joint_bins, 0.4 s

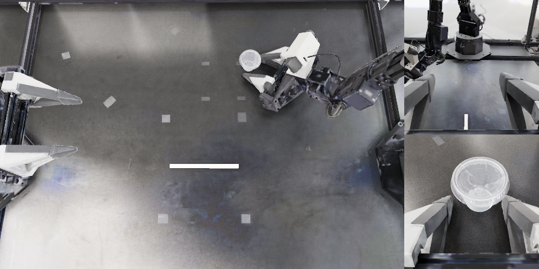R joints -35 23 57 0 -55 0, 232 -113 12, 50 75 -43, 83 -55 1, 46. L joints 0 -54 70 -1 -15 0, 4 172 292, 1 -100 -1, -100 -1 2, 60. Camera -125 -7 691, 28 2 -96, 1 -100 -1

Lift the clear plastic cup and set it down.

128 128 128 130 127 128 102 128 128 128 128 128 128 255
